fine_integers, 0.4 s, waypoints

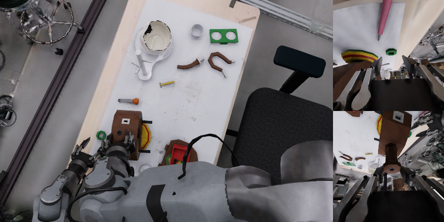R 528 -175 290, 40 -33 -86, 63 78 0, 44. L 623 -70 41, 22 -68 -70, 95 32 -1, 56. Camera 399 -233 1037, 8 -11 -99, -78 -62 1
52832,-17492,28963,8725,24681,-2432,4395,62266,-6964,4081,14086,19788,-6099,5568

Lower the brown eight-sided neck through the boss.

52871,-17489,28960,8951,24630,-2489,0,62348,-7023,3648,14153,19787,-5939,5608
